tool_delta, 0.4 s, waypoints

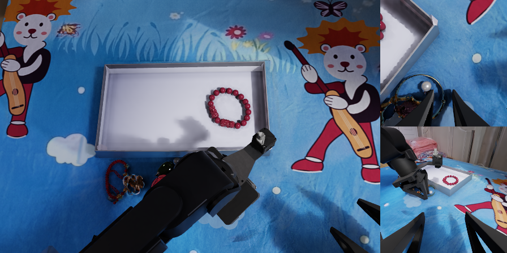R 192 584 126, -66 18 73, 75 0 67, 55. L 38 666 201, 29 92 24, 64 0 -77, 25. Camera 681, -5 90 43, 100 5 0

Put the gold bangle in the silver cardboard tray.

R500500500500500500501 L498502503500500500498
